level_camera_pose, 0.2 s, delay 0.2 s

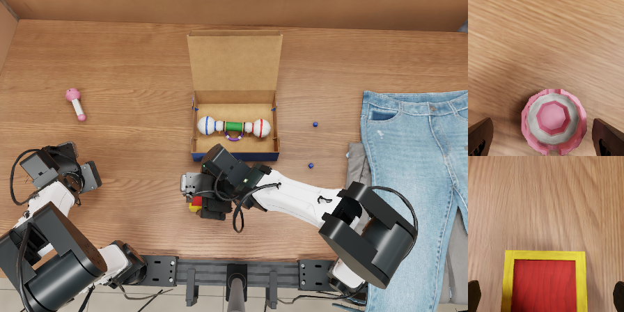R -85 847 190, -59 81 0, 0 0 100, 84. L -408 876 256, -17 87 46, 94 1 33, 64. Camera 910, 0 94 33, 100 0 0
R479712298441581500500500600084 L398719314483587546594501533064

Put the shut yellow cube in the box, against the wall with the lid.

R478716297443582499500502600084 L399721316484587546595500532064
